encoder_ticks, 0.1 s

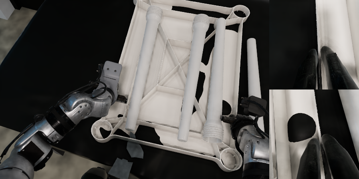R joints -45 -37 32 43 51 40 6, 400 -228 26, 60 9 -80, 14 -99 -1, 3. L joints -34 31 -27 10 -70 46 52, 373 140 26, 65 12 -75, 14 -99 -3, 4. Camera 89 -38 714, 39 15 -91, 35 -94 0
1533,1627,2416,2533,2631,2499,2113,3,1661,2397,1738,2166,1254,2572,2643,4

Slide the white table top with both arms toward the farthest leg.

1531,1625,2417,2535,2632,2492,2114,36,1655,2395,1735,2169,1261,2563,2637,36
